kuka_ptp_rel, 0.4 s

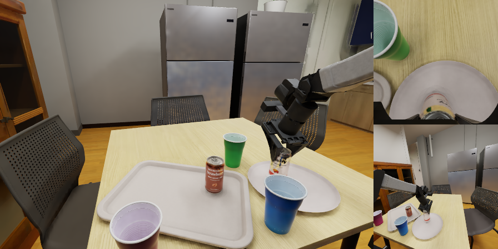R joints -6 128 100 -35 0 0, 497 -52 93, 46 -4 -89, -11 -99 -1, 53. Camera 104 413 385, 89 -31 -32, -33 -94 0

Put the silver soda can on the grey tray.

PTP_REL {A1 -0.03, A2 -0.06, A3 1.09, A4 -0.91, A5 -0.02, A6 -0.03}
GRIP(11.8)
